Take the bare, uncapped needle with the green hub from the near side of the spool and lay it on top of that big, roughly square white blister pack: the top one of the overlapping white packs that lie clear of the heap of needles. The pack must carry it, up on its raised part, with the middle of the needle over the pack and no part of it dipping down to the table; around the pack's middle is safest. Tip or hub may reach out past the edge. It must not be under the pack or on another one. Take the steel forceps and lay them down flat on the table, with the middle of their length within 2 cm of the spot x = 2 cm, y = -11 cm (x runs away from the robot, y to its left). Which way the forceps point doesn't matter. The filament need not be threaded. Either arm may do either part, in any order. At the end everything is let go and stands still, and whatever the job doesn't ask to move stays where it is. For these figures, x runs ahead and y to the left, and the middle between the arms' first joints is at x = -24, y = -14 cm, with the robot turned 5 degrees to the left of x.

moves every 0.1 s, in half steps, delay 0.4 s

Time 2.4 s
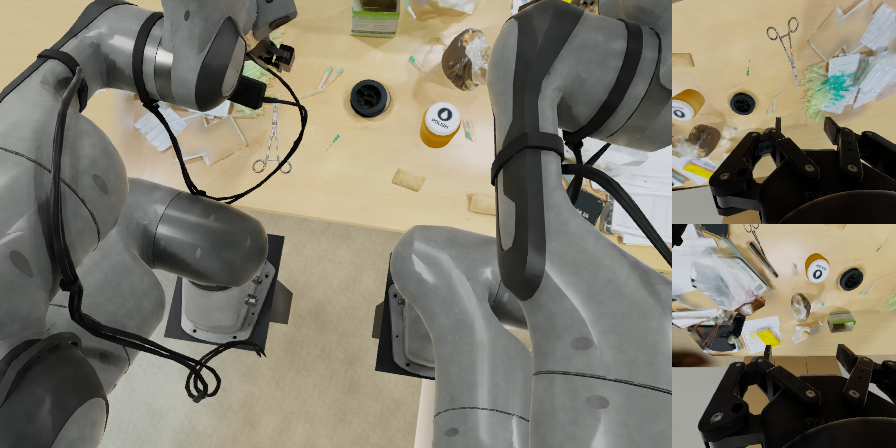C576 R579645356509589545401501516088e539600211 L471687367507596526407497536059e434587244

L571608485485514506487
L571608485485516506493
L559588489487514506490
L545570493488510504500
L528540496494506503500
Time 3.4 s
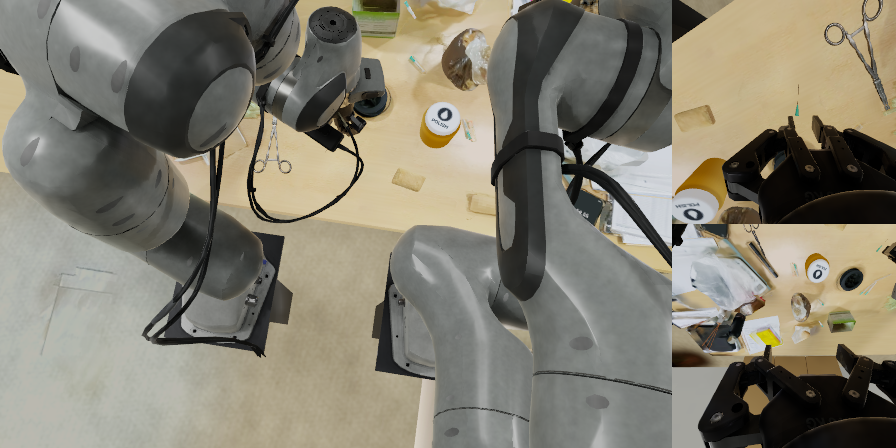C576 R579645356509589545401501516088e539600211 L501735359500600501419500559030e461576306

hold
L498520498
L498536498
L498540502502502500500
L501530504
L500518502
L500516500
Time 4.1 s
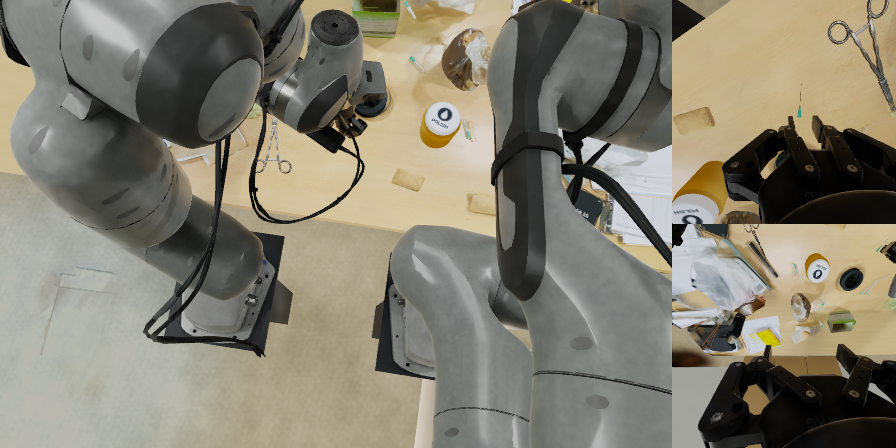C576 R579645356509589545401501516088e539600211 L501737359500600500420501560030e463577309

L500516502
L502514502
L502514500
L502512500
L500510500
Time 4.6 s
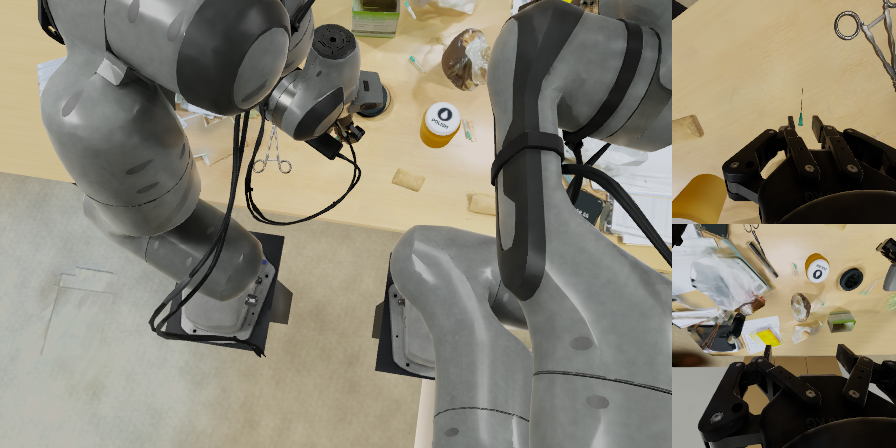C576 R579645356509589545401501516088e539600211 L500744359501600500420500560030e467581317

L502506502
hold
hold
hold
hold
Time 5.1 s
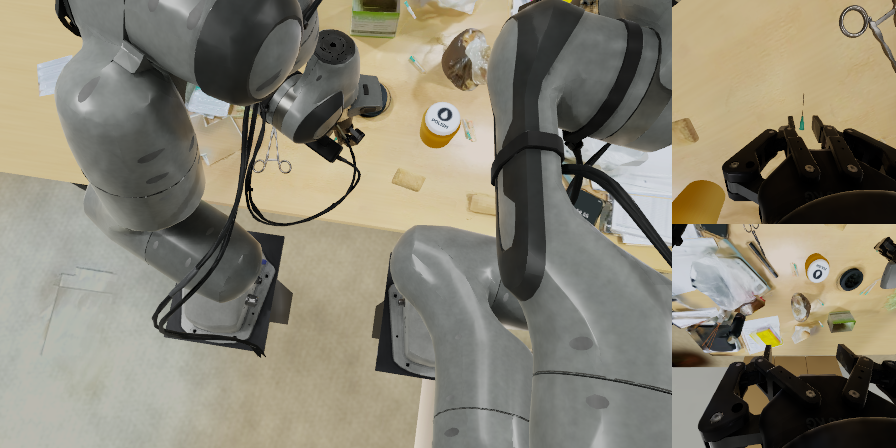C576 R579645356509589545401501516088e539600211 L501747359501600500420500560030e469583320

L500500500500500500470
L500500500500500500470
L500500500500500500473
L500500500500500500482
L500500500500500500491
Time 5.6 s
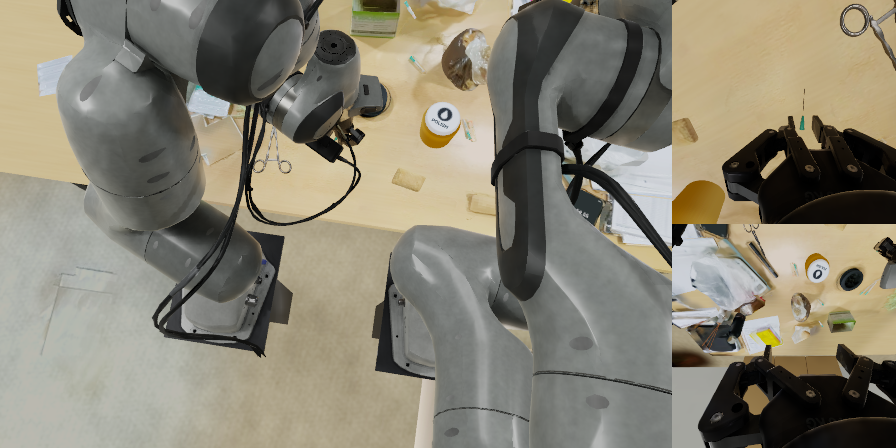C576 R579645356509589545401501516088e539600211 L501747359501600501420500560028e469583320

L500500500500500500494
L500500500500500500494
L500500500500500500494
hold
hold
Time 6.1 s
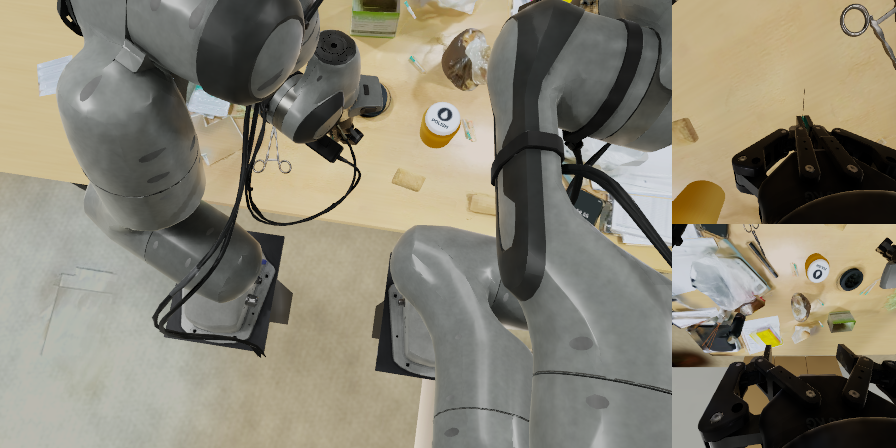C576 R579645356509589545401501516088e539600211 L501747359501600501420500560006e468582319

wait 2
R488510500 L498482500
R478518501498500500500 L496464501
R446542504494498501495 L468426505498504500494
R426558505492498501495 L443400509
R416568507490498502491 L402424519500510500494
R420564508490498502495 L388464519500518500494
R421562510490498502492 L376502525498518500494
R419564511492498501500 L377500531500518500494
R420566508492498501492 L381498530500518500494
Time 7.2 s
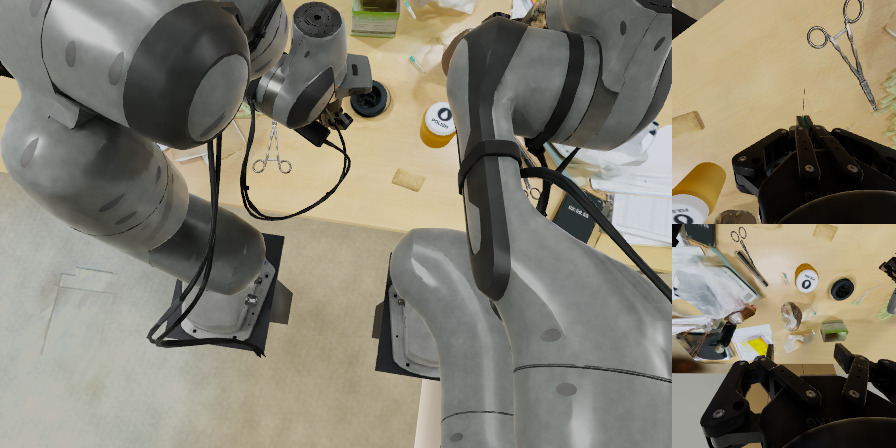C576 R567655356507591541401502514082e541600211 L493732362501600501422500563006e459576306

R420566506490498502495 L379498527500518500494
R418564509490498502492 L381498528500516500494
R419564511490498502500 L379500529500516500494
R418562509492498501492 L381502528498518500494
R418562509492498501500 L381500528498518500494
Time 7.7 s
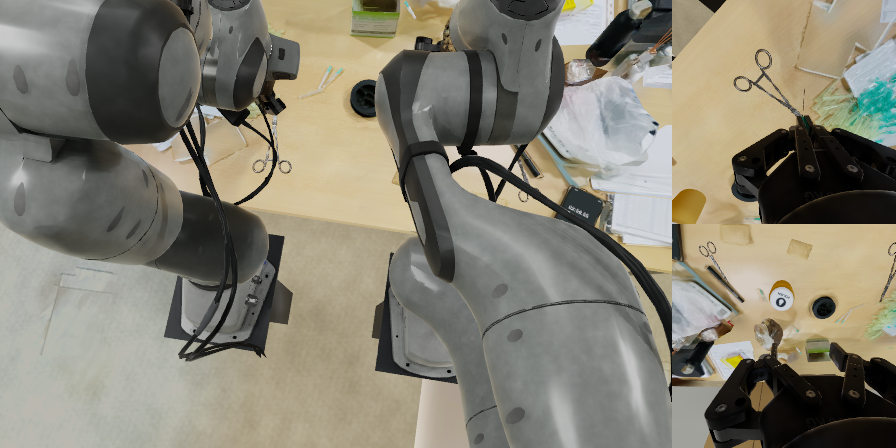C576 R545672358506594532401502511071e544593218 L460730369500600500433500574006e449574302

R418564509490498502492 L381500530498516500494
R418564509490498502500 L383500530500516498494
R419564511490498502492 L383502530500518498494
R418564509490498502500 L384500532500518498494
R421564510490498502492 L384500532498516498494
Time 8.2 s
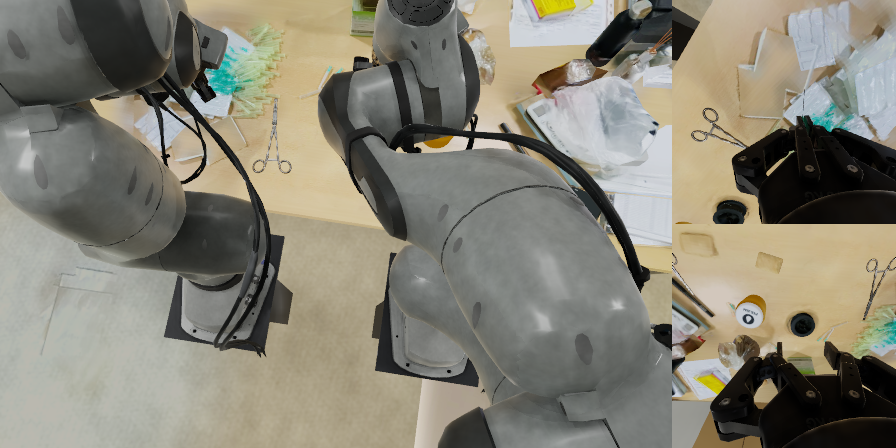C576 R524689359504597524400502509060e545581236 L428730377500600500446499584006e443575307

R421564512492498501500 L384500532500516498494
R421564510492498501493 L386500532500518498494
R420564508490498502500 L386500532500518498494
R419564511490498502492 L386500534500516498494
R419564512490498502495 L386502536499516496494
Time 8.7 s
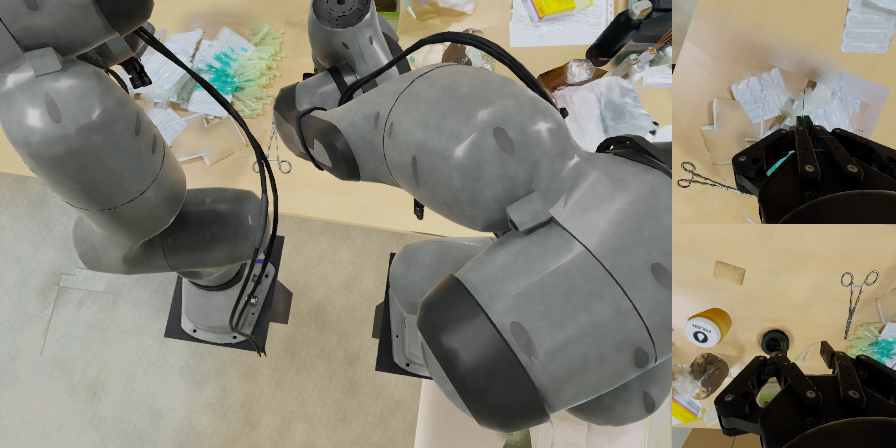C576 R503706360502599515400501506049e540574264 L395730385499600500459499591006e437580318

R419566511492498501492 L386506534499518496494
R421566510492498499500 L384510536500518498494
R435554510492498499494 L410520530502510498494
R447540510494498499500 L433528524
R471522509 L466524517
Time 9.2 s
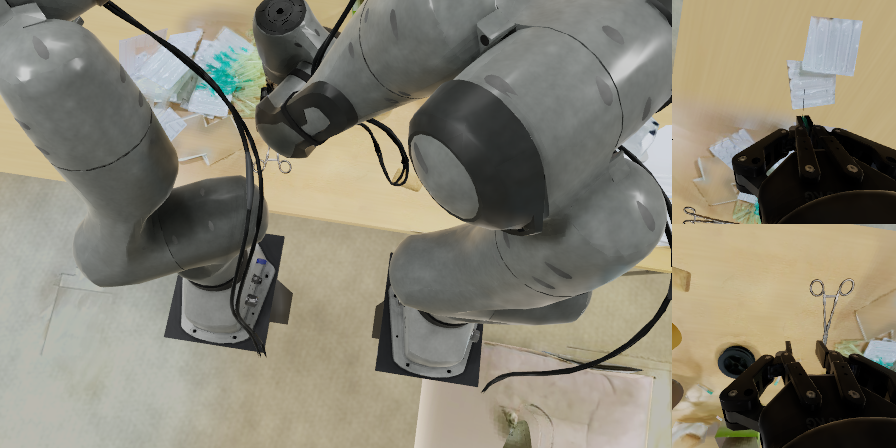C576 R481724361500600506400500503038e539578296 L363730393499600500475500597006e426588329

R480516503 L480516513
R492508501 L497506509
R499504504 L501500504
L504498501
L507498503
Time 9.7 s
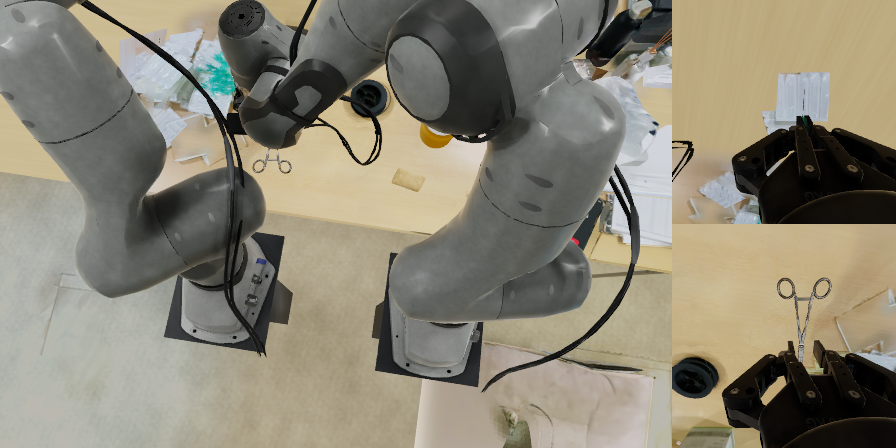C576 R467735363500600500400500502032e536588316 L343736398500600500480500598006e415599337

L507498503
L505498503
L502496502
hold
hold
hold
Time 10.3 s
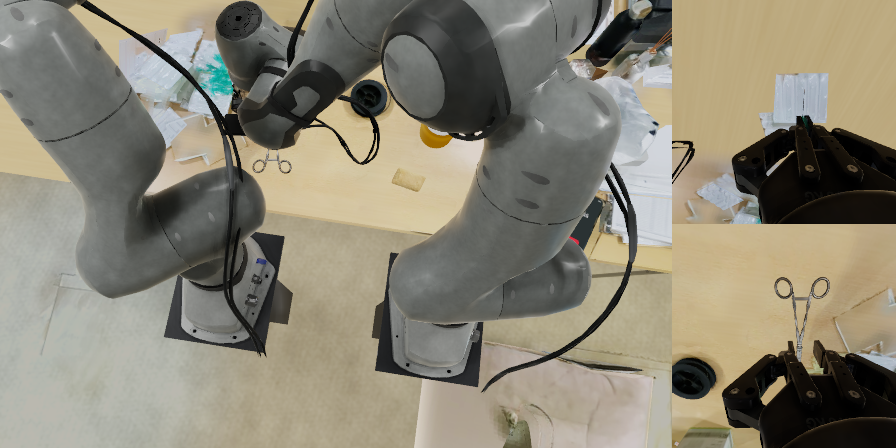C576 R467735363500600501400500502032e536588317 L343737399500600500480500598006e414600338

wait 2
R500520498498500500500 L496516501
R497536496 L492526501
R495542497 L488532502
R496522501 L492518503
R498512502 L497508505
